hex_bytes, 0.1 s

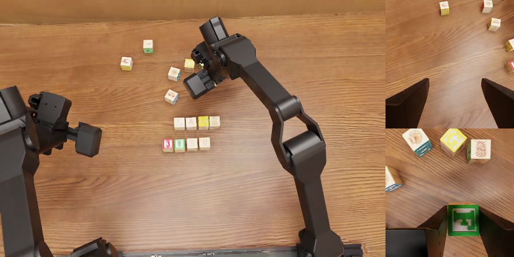R 49 829 472, -18 95 27, 82 -1 57, 26. L -277 700 279, 17 82 55, 95 0 -30, 59. Camera 904, -1 93 36, 100 1 0

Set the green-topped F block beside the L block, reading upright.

81669C8238BB80360FC7F8008008008008008004D6
